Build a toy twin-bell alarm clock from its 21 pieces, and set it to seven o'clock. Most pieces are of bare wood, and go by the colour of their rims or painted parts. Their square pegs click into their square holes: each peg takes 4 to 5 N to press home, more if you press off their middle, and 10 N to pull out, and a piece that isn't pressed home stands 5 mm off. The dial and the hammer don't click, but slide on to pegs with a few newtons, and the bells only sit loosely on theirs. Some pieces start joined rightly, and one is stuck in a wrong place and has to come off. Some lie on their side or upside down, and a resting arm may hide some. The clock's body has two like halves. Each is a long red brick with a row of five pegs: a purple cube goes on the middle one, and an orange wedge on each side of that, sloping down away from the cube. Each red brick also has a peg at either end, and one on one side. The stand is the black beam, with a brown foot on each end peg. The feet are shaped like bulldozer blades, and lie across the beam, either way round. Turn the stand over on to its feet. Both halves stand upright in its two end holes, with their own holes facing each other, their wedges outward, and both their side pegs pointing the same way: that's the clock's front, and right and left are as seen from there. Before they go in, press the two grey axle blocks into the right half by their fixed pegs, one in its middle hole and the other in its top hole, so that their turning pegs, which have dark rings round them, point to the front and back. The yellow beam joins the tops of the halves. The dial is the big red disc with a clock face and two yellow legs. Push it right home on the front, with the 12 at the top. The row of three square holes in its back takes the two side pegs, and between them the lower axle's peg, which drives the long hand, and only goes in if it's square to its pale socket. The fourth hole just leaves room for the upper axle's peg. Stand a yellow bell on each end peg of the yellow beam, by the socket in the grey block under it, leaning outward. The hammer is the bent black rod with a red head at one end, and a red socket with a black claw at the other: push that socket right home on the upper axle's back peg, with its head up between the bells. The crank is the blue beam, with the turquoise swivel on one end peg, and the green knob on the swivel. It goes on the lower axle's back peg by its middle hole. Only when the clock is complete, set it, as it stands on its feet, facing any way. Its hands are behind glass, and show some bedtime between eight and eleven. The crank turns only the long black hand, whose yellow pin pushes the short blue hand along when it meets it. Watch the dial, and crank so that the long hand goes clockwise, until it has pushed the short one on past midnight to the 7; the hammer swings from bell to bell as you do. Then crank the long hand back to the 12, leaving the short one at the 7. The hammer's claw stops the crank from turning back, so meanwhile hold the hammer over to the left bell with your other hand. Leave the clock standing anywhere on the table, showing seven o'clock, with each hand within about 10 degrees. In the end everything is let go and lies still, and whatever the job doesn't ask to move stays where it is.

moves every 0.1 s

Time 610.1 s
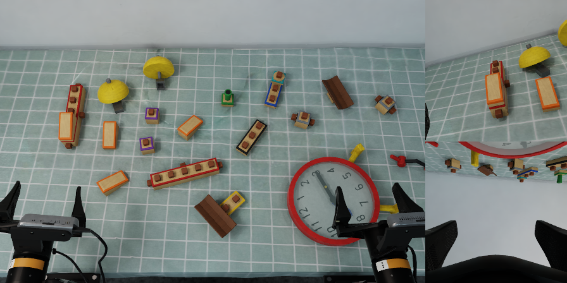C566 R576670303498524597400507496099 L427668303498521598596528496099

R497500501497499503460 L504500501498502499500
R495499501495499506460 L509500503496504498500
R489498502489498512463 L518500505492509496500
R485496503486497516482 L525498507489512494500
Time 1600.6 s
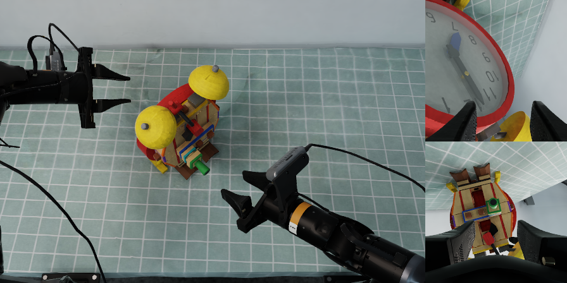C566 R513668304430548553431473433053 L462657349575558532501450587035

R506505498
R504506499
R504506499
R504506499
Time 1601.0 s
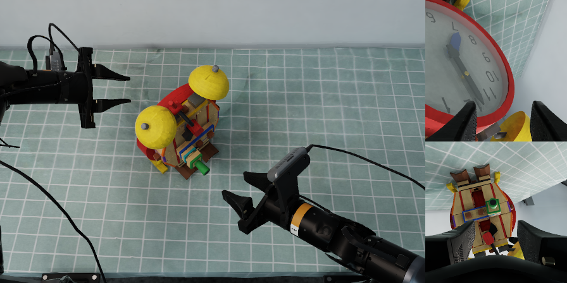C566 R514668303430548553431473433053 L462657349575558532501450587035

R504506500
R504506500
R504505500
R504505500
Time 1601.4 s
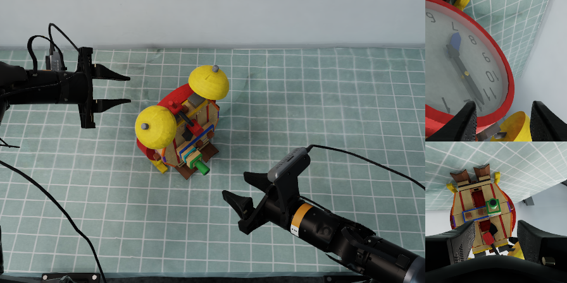C566 R514668303430548553431473433053 L462657349575558532501450587035

R504505500
R504506500
R503506500
R503506500
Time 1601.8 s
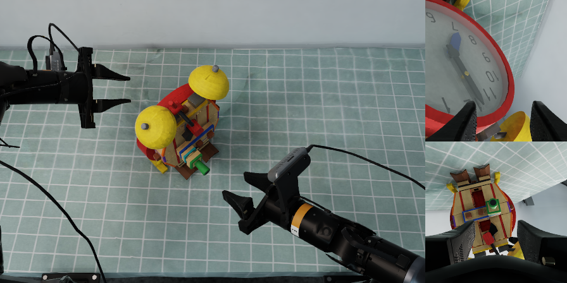C566 R514668303430548553431473433053 L462657349575558532501450587035

R504505500
R504505500
R503506500
R503506500
R503506500
R503506500
R503506500
R503506500
R503506500
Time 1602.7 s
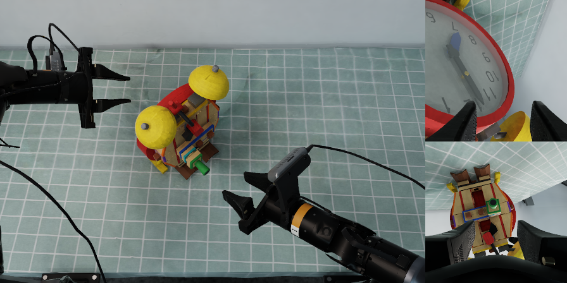C566 R514668303430548553431474433053 L462657349575558532501450587035

R503506500
R503506500
R503506500
R503504500
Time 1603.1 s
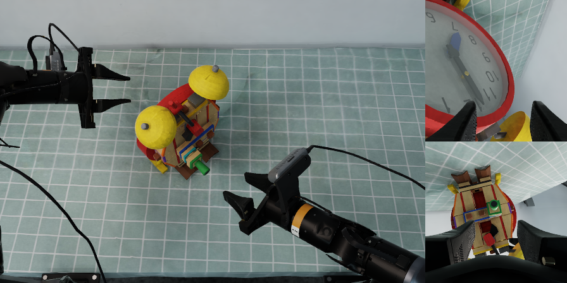C566 R514669303430549553431474433053 L462657349575558532501450587035

R502503500
R501502500
hold
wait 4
L495497498500500500540
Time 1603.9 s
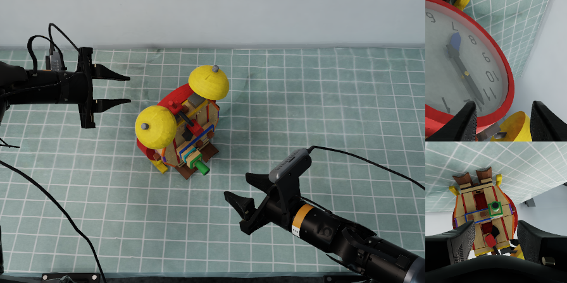C566 R515670303431549553430473433053 L462657349575558532501450587042

L490494496500500500540
L483490493500500500540
L482487490501499501521
L488488491502500502508
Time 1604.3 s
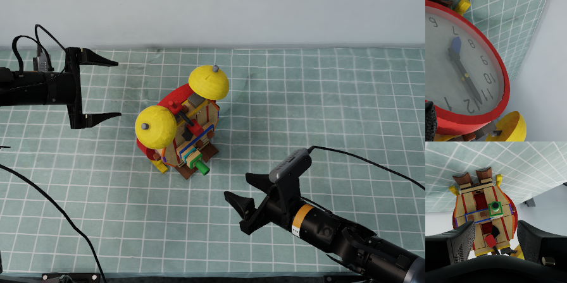C566 R515670303431549553430473433053 L456655348574557535498451587089

L495491493502501502500
L500494495
L501496495
L500496495
L500496495
L501496495
L501496495
L501496495
L501496495
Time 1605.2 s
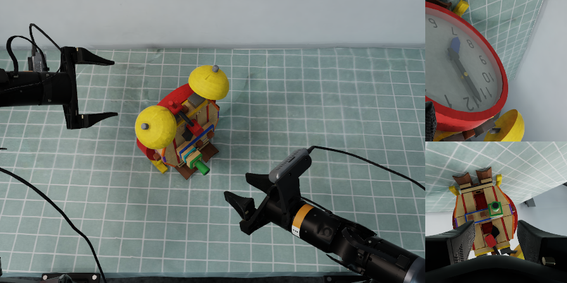C566 R515670303431549553430473433053 L455654348574558535498450587090

L501496495
L501496496
L500497498
L500498499
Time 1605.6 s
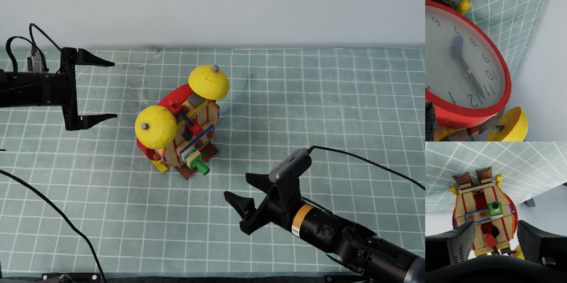C566 R515670303431549553430473433053 L456654347574558535499450586090

hold
hold
hold
hold
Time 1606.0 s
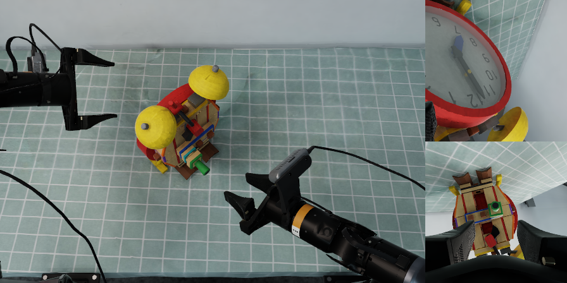C566 R515670303431549553430473433053 L456654347574558535499450586090

hold
hold
hold
hold
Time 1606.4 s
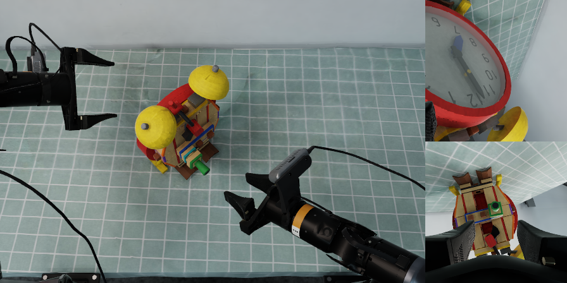C566 R515670303431549553430473433053 L456654347574558535499449586090

hold
hold
hold
hold
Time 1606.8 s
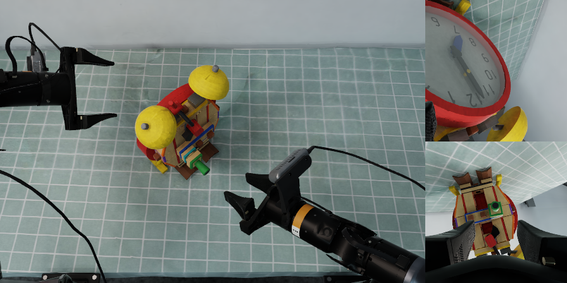C566 R515670303431549553430473433053 L456653347573558535499449586090

done
